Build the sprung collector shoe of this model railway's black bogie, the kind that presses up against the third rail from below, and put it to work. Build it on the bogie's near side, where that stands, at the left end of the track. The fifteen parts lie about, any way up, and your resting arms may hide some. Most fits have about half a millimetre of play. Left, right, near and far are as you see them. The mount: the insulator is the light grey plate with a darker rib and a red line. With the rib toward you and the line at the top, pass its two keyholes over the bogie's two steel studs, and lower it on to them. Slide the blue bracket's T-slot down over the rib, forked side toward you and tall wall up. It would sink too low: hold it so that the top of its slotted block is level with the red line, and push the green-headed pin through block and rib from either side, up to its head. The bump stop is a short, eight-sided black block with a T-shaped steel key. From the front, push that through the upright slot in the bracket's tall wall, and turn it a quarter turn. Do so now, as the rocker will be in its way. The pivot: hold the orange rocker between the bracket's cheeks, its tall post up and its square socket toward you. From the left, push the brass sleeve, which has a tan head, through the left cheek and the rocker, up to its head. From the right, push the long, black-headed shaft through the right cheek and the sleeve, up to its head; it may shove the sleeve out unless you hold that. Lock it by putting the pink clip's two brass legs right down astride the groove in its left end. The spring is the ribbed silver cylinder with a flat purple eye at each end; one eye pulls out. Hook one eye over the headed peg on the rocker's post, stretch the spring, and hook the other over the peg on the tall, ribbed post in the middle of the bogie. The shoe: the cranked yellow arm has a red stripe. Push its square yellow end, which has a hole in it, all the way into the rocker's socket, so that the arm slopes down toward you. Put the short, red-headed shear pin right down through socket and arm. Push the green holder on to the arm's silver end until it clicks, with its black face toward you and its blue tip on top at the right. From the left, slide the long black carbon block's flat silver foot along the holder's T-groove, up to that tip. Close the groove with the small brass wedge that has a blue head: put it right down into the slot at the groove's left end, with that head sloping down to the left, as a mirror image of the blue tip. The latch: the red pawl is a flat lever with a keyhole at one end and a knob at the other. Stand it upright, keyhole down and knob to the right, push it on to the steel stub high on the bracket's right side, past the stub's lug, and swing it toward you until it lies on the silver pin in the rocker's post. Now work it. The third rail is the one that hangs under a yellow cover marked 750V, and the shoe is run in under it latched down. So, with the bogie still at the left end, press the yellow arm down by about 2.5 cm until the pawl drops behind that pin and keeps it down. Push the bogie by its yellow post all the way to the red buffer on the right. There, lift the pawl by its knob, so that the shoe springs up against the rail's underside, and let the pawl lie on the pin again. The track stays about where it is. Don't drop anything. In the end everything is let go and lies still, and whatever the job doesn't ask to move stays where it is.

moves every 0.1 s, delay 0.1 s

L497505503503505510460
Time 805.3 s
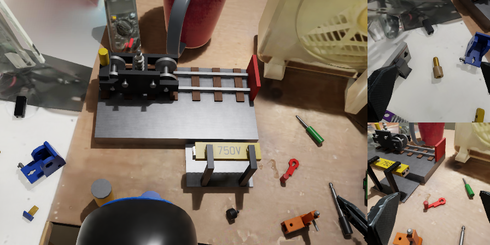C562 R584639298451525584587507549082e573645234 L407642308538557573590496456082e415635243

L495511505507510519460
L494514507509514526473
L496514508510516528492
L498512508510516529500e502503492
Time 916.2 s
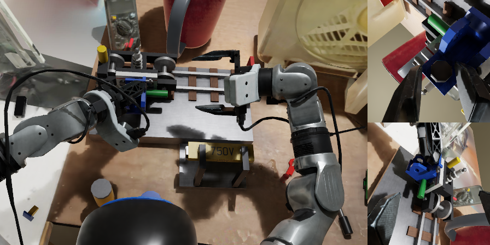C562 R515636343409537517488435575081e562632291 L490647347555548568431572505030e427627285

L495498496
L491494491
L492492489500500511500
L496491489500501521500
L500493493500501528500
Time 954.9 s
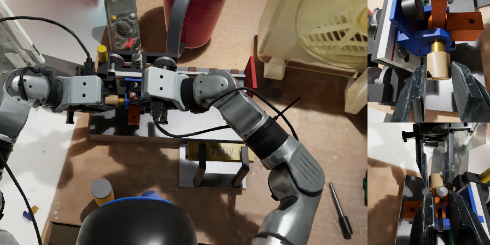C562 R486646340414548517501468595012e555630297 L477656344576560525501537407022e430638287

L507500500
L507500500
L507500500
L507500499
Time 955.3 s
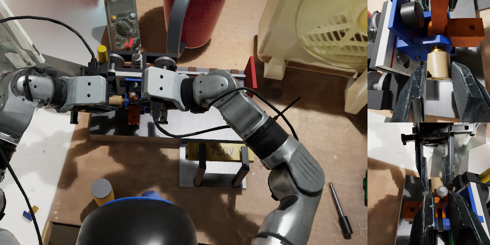C562 R486646340414548517501468595012e555630297 L479656344576560525501537407022e431638288

L508500499
L506500499
L504500499
L502500499
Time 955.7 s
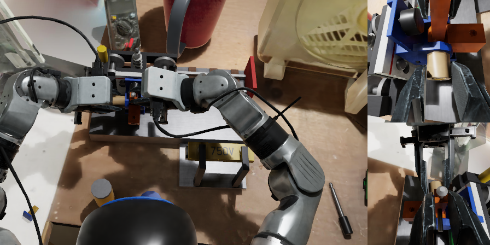C562 R486646340414548517501468595012e555630297 L480656344576560526501537407022e431638288

L502500499
L502500499
L502500499
L502500500
L502500499
L502500499
L502500499
L502500499
L502500500
L502500500
hold
L500500500
R500500500500500500514
R500500500500500500511
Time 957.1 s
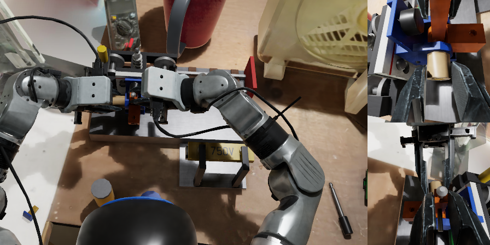C562 R486646340414548517501468595012e555630297 L480656344576560525501538407022e431638288

R500500500500500500508
hold
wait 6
R506496499
R513493498
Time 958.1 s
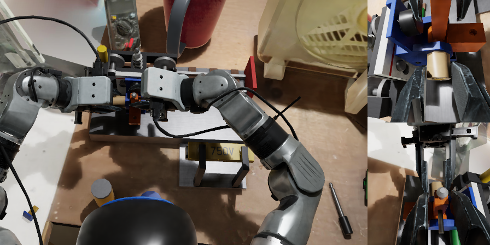C562 R486646340414548517501468595022e555630297 L480656344576560525501538407022e431639288

R524488495499500501516
R531483493499501503516
R545486491495504511509
R553490488491507519500
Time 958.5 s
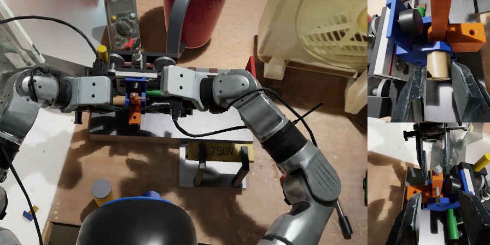C562 R496643339414547518504470595037e561629292 L480656344576560525501538407022e431639288

R559492484490508523500
R559488480493508525500
R560489478497508525500
R561489477499508525500
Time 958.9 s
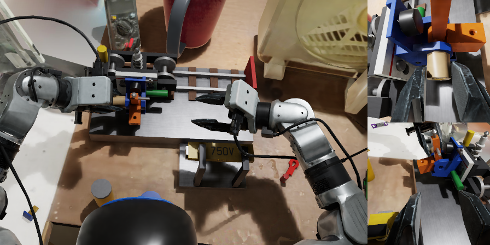C562 R518645333408529525522487597037e573632277 L480656344576560525501538407022e431639288

R562491478502511523500
R564494480504514520500
R564500479503517513500
R564504478502520508500
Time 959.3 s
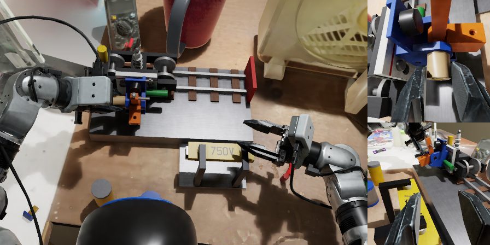C562 R540647324408507538538498593037e578633262 L480656344576560525501538407022e431639288

R562510474498522503500
R560513473495524500500
R556516470491525495500
R553518469488525492500
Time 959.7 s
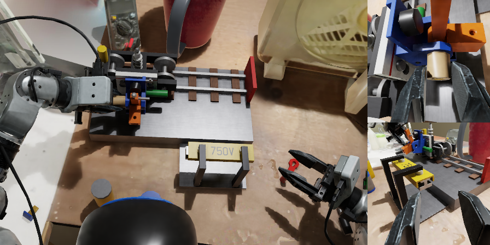C562 R562654313421508561561507579037e579628250 L480656344576560525501538407022e431639288

R548519468487525490500e495483470
R544518469486525490500e494487468
R541519466485524488500
R539520465483523487500
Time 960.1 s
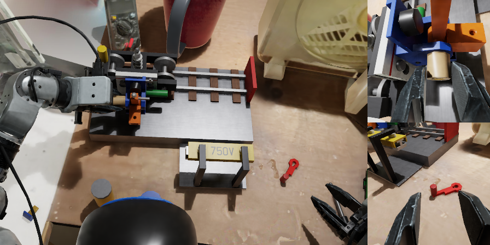C562 R579662300445527579584511554037e577622240 L480656344576560525501538407022e431639288

R539518462485525487500
R538516459485525487500
R532511462488522488500
R527508466489519489500e489487483
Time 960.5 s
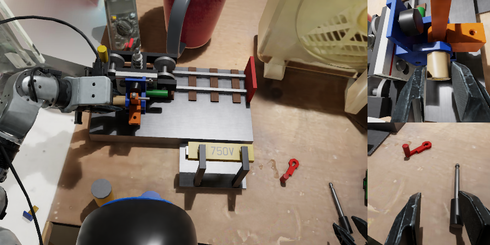C562 R591667288474548584596505526037e574615233 L480656344576560525501538407022e431639288

R517505477493511493500e492494487
R508505486495505497500
R504505490495502499500
R504504491496502499500
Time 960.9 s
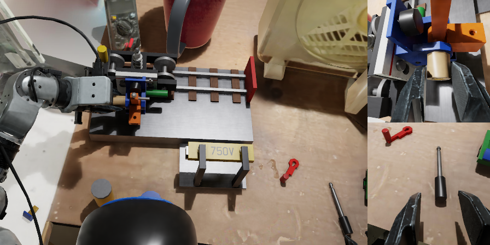C562 R595668283488553584599499515037e572613230 L480656344576560525501538407022e431639288

R504504491496502500500
R504504490496502500500
R504504490496502500500
R504504491496502499500
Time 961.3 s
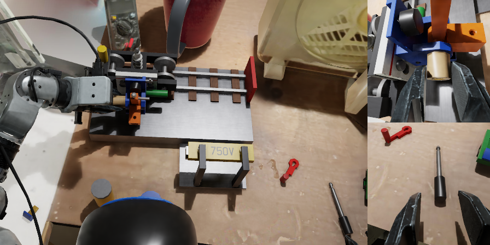C562 R596668283488553584599499515037e572613230 L480656344576560525501538407022e431639288

R505504491496502499500
R504504491496502499500
R504503490496502499500
R504503490496502499500
R504504490496502500500
R504504490496502500500
R504504490496502500500
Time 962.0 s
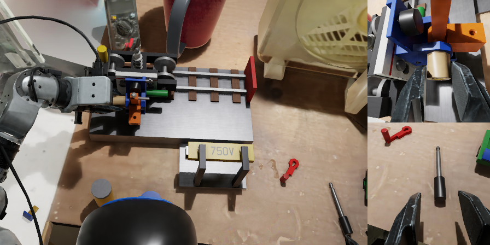C562 R596668283488553584599499515037e572613230 L480656344576560525501538407022e431639288

R505510493496503499500
R506515496496503498500
R506520496495503498500
R506521494495503498500
R505520496495503498500
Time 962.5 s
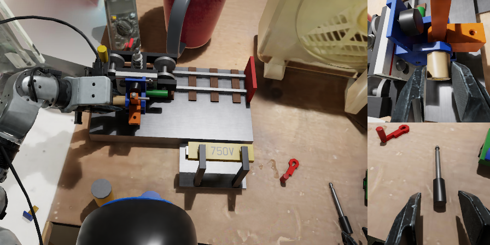C562 R596671286489552584599498514037e574615231 L480656344576560525501538407022e431639288

R504518499495503499500
R503516498494502499500
R504514497494502499500
R504512494495502499500
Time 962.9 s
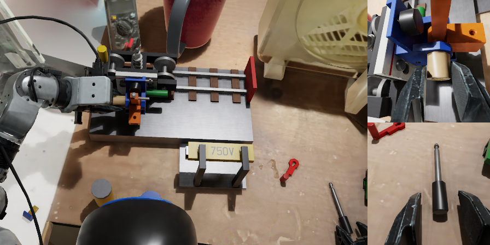C562 R596675289490553584599498513037e575618233 L480656344576560525501538407022e431639288

R504510494495502500500
R504509492495502500500
R504508490495502499500
R505506490496502499463
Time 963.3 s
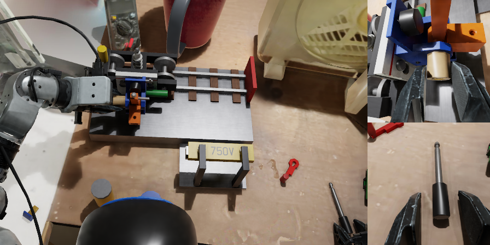C562 R596677291490554584599498513037e575619234 L480656344576560525501538407022e431639288

R504506490496502499463
R503506490496501500477
R503506490496501499485
R503506490496501500485
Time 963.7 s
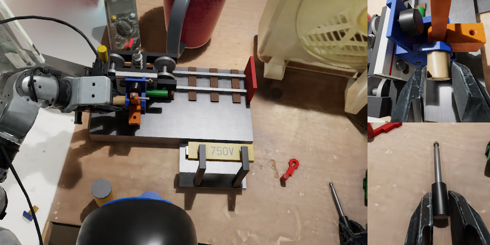C562 R596677291491554584599498512016e575619234 L480656344576560525501538407022e431639288

R504506490496501499485
R504506490496501499490
R504506489496502499490
R504506489496502500490
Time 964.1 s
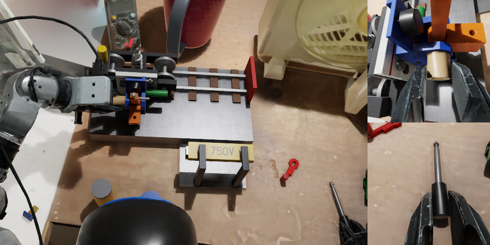C562 R596677291491553584599497512016e576619234 L480656344576560525501538407022e431639288

R503506489496501500490
R503506489495501500490
R504506489495502499490
R504506489495502499490
R503506489496502500490
R503506490496501500490
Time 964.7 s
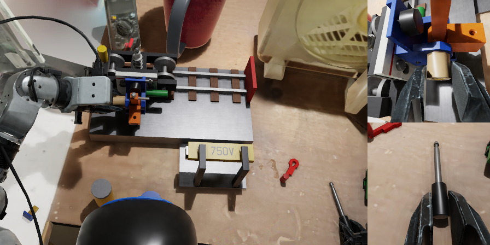C562 R596677291491553584599497513016e576619234 L480656344576560525501538407022e431639288

R503506490496501500490
R503506489496502500490
R504506489496502499490
R504506489496502499490
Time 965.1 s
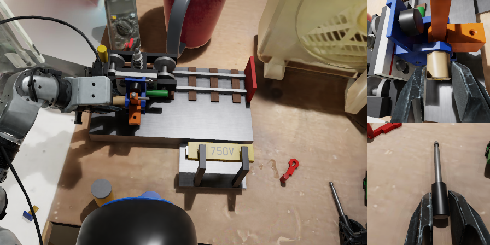C562 R596677291491553584599497513016e575619234 L480656344576560525501538407022e431639288

R503506489495501500490
R503506489495502500490
R503498489496501500490
R504490489496501500490
R500485507503491498490
R495484527510481496490
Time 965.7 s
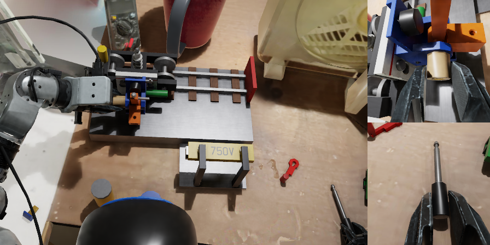C562 R596675290489555583599498514015e575618234 L480656344576560525501538407022e431639288

R492487535514475493490
R490494528510474492490
R484497527508474492490
R479498528507474492490
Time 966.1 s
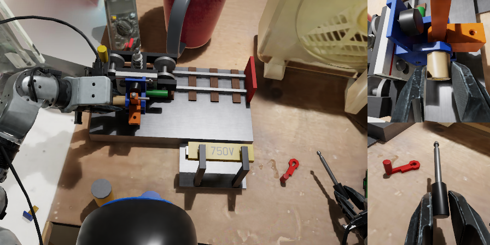C562 R590666307465536586589485543015e578627241 L480656344576560525501538407022e431639288

R469499531506474493490
R463499534505474494490
R457498534502476494490
R456496535500478494490
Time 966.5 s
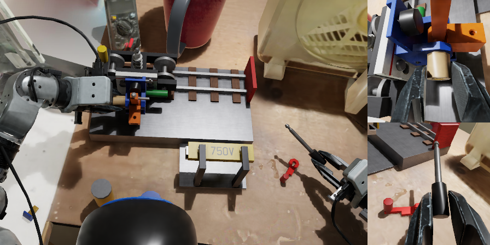C562 R577660322439525575569471566015e579636253 L480656344576560525501538407022e431639288

R455493534498481493490
R456489536497483493490
R453490531495483491490
R449489529495483490490
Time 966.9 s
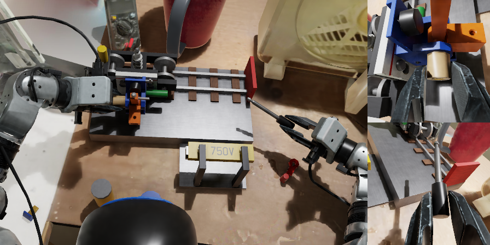C562 R559653337424527559548463579015e576638268 L480656344576560525501538407022e431639288

R444495520495482488490
R440500515496481487490
R438509504497480488490
R437513498499480489490
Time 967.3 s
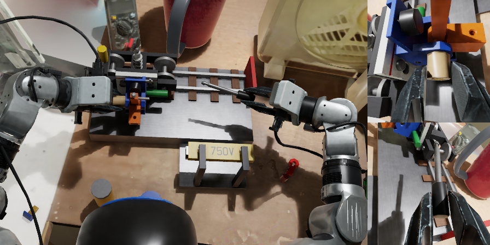C562 R538648346416537539524460588016e570636281 L480656344576560525501538407022e431639288

R448517492499483491490
R458515492499487493490
R478510494499493496490
R491504497499497498490
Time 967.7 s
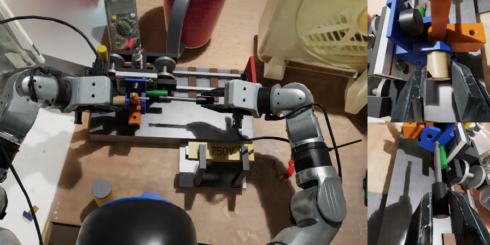C562 R520653344413545522502460592016e565637288 L480656344576560525501538407022e431639288

hold
hold
hold
hold
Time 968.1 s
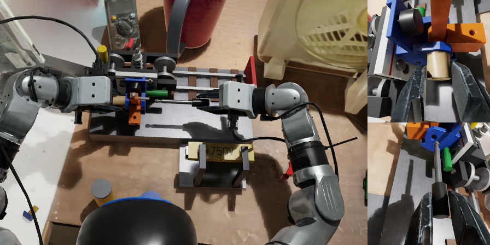C562 R519654344413546520501460592016e564638288 L480656344576560525501538407022e431639288

hold
hold
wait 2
R496503500
R493507500
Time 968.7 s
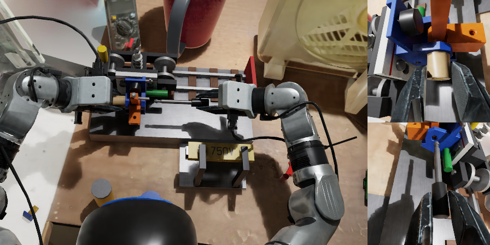C562 R518654344413546520500460592016e564637288 L480656344576560525501538407022e431639288

R492506501
R494506500
R496504500
R495503500
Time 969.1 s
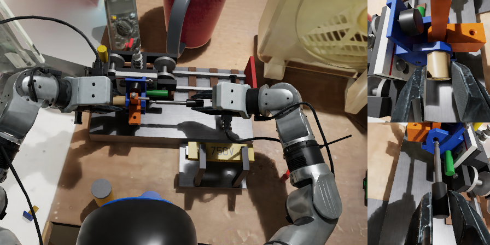C562 R516654344413546520500460592016e564638289 L480656344576560525501538407022e431639288

R497503500
R498503500
R500502500
R500502500
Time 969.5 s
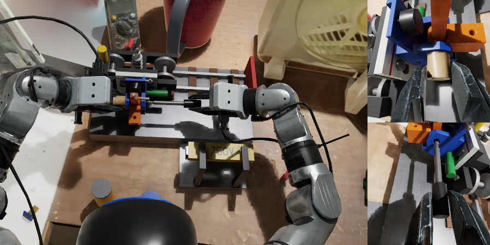C562 R515655344413546520500460592016e563638289 L480656344576560525501538407022e431639288

R500502500
R501502500
R501502500
R501502500
R501502500
R501502501
R501502501
R502502501
R501502500
R501502500
R501502500
R501502501
R501502501
R501502501
R501502500
R499502500
R496502500
R494502500
R493503500
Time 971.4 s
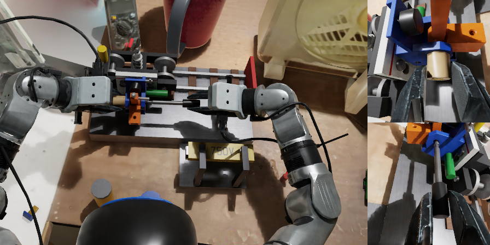C562 R514655344413546520500460592016e563638289 L480656344576560525501538407022e431639288

R496502500
R498501500
hold
hold
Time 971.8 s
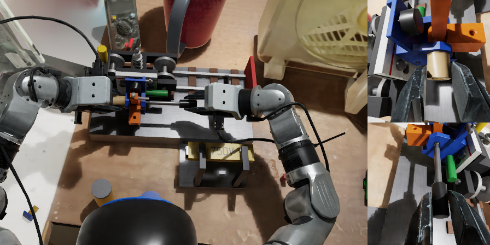C562 R513655344413546520500460592016e563639289 L480656344576560525501538407022e431639288

R498501500
R496501500
R494501500
R493501500
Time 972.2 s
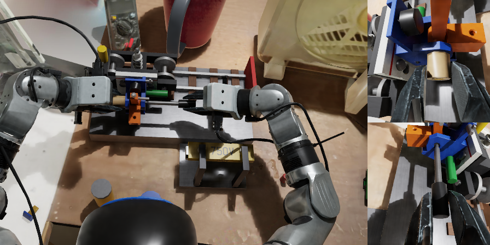C562 R512655344413546520500460592016e563639289 L480656344576560525501538407022e431639288

R496501500
R498501500
hold
hold
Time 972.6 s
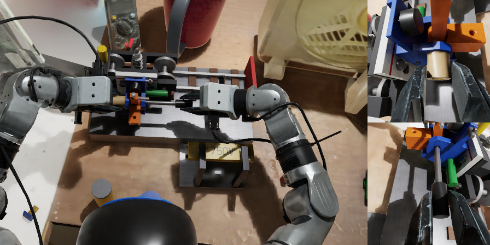C562 R510655344413546520500460592016e563639289 L480656344576560525501538407022e431639288

R494501500501499500490
R489501500
R491501500
R492501499
R492501499
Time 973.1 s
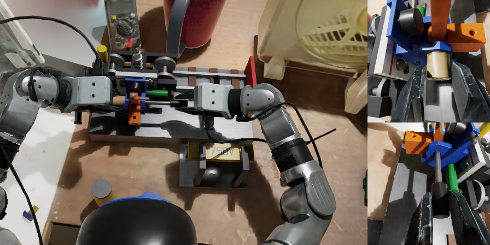C562 R508655344413545520500459591016e562639290 L480656344576560525501538407022e431639288

R491501499
R493501499
R494501500
R494501500
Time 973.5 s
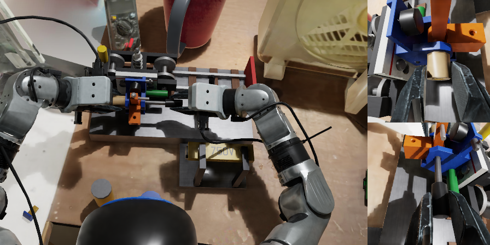C562 R505655344413545520500459591016e561639291 L480656344576560525501538407022e431639288

R494500500
R494500499
R496501499
R498501500
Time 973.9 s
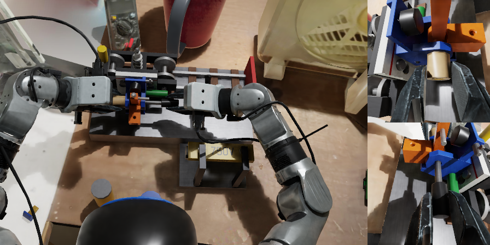C562 R503655344413545520500459591016e561639291 L480656344576560525501538407022e431639288

R499500500
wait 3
R496501499
R492501499
R489500499
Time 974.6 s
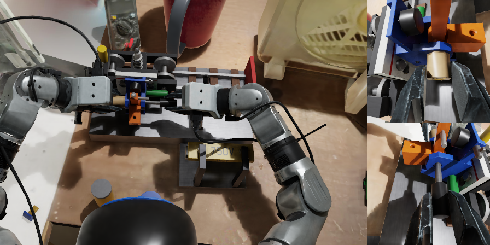C562 R502655344413545520500459591016e560639291 L480656344576560525501538407022e431639288

R488500499
R492500500
R493501500
R493501499
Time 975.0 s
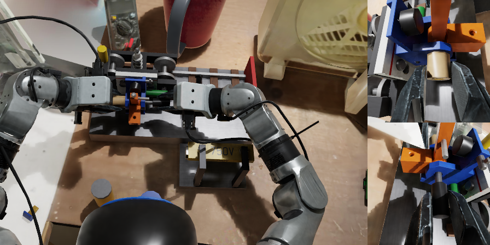C562 R499655344413545520500459591016e559639292 L480656344576560525501538407022e431639288

R493500499
R493500499
R493500499
R493500499
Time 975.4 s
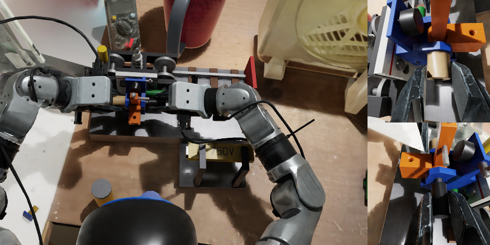C562 R497655344413545520500459591016e558640293 L480656344576560525501538407022e431639288

R493500499
R495500499
R497500500
R497500499
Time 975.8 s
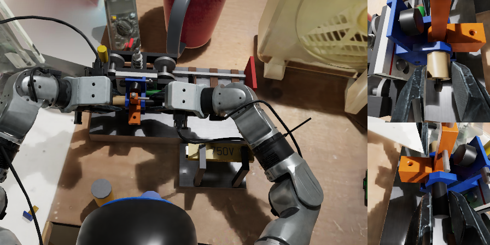C562 R495655344413546520500459591016e557640293 L480656344576560525501538407022e431639288

R498500499
R497500499
R497500499
R497500499
R497500499
R498500499
R498500499
R498500499
R498500499
R498500499
hold
R499500500
R499501500500500500514 L500500500500500500514
R499501500500500500511 L500500500500500500511
R499500500500500500508 L500499500500500500509
R503499501
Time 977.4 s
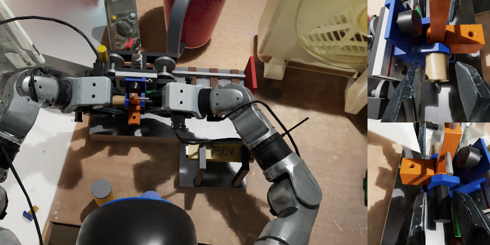C562 R494656343413546520499459591026e557640293 L481656344576560524500537407031e431639288

R503499501
R503499501
R503499502
R503499502
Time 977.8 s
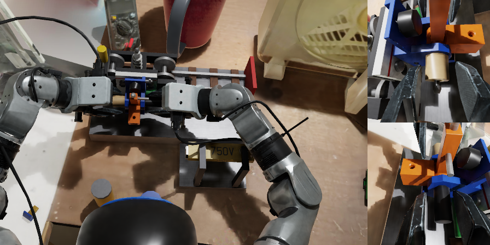C562 R494656343413546520499459591026e557640293 L480656344576560525501537407032e431638288

R503499502
R503499502
R503499502
R503499502
R503499502
R503499502
R503499502
R503499502
R503499501
R503499501
R502499501
R509496500 L495496498
R515493499 L489492496
R524486495500501500540 L481484492500500498506
R528481493500500501540 L478478490500500496506
R513468491501502496540 L482473488501496486500
